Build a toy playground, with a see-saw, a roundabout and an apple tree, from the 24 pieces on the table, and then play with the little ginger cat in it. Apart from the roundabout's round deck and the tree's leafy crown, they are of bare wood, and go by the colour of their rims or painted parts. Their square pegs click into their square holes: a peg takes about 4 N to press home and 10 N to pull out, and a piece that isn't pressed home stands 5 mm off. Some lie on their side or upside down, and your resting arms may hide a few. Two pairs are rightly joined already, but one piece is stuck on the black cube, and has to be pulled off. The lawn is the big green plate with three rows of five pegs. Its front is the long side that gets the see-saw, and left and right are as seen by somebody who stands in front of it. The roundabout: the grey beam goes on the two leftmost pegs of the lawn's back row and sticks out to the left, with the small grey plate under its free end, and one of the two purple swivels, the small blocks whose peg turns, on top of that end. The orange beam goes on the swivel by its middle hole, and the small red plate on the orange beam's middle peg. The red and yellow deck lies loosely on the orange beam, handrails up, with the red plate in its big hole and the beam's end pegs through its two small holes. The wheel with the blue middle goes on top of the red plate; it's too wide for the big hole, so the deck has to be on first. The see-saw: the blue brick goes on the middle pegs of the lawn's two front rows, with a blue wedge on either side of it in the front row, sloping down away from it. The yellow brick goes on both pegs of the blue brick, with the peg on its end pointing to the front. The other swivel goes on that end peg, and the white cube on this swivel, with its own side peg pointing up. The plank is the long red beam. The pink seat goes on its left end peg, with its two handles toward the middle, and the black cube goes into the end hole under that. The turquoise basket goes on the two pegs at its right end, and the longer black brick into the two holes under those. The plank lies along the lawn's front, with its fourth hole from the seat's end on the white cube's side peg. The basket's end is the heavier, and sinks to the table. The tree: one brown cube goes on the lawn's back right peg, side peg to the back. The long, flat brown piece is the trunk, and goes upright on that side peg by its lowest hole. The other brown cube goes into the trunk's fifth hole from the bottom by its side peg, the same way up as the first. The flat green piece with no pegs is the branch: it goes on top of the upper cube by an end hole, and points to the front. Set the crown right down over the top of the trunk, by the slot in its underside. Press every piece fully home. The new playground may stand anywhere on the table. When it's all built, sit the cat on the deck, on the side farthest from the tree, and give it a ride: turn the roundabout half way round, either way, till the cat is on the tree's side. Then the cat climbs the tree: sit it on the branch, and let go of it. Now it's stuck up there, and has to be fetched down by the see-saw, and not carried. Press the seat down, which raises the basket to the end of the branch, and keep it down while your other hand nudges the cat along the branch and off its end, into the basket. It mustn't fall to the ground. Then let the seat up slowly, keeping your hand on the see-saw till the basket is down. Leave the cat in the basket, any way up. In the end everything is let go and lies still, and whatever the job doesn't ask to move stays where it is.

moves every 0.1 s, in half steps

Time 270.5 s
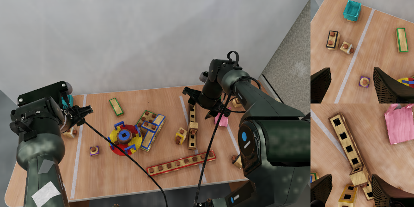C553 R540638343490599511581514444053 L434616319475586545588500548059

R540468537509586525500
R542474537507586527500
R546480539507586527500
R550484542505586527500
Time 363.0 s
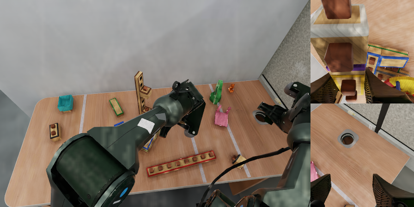C553 R594617317536585539574500433056 L506633333478591534464525410031

L424560500475512562490
L438566499476510550490
L450552501482506534490
L458542499483504524490
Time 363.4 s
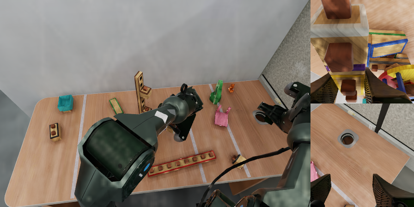C553 R594617317536585539574500433056 L498642335459587527456507411031

L466528496488502517490
L475518493491500513490
L483510492493500509490
L487504491493500507490
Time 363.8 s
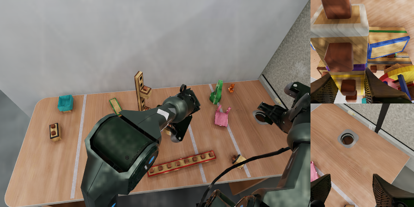C553 R594617317536585539574500433056 L496645335456586524455502411031

L487502491495500506490
L489500491495500506490
L489500491495500506490
L491500493495500506490
L492500495
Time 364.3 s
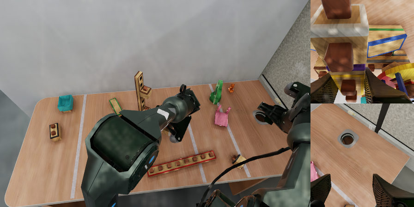C553 R594617317536585539574500433056 L495645334454586523455500411031

L494502497
L498502498
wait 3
L498502502500504500490
L494504503
